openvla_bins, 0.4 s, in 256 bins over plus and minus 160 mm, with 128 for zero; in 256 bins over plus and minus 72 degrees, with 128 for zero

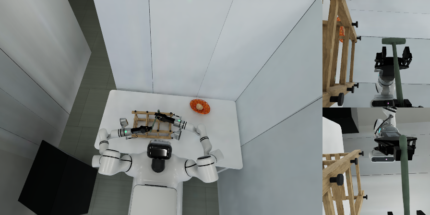R -32 61 1270, -94 -29 19, -3 -49 -87, 42. L -74 147 1224, 99 -14 3, -5 -49 -87, 11. Camera 1412, 2 -47 -88

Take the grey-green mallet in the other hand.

128 128 128 128 128 128 0 128 128 128 128 128 128 0
